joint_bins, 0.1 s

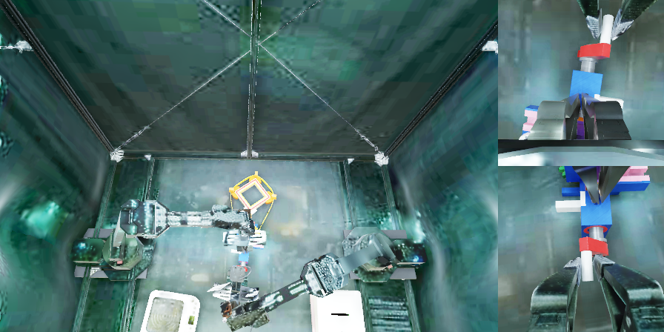R joints 24 51 -39 -39 100 122, -89 38 71, 71 -7 -70, -10 -99 -1, 9. L joints 7 24 -1 -16 66 -79, -2 12 71, -25 -5 -97, -3 100 -4, 0. Camera -226 20 1231, 44 -2 -90, 1 -100 2

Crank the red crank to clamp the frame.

129 125 134 129 126 131 0 128 128 128 128 128 128 0
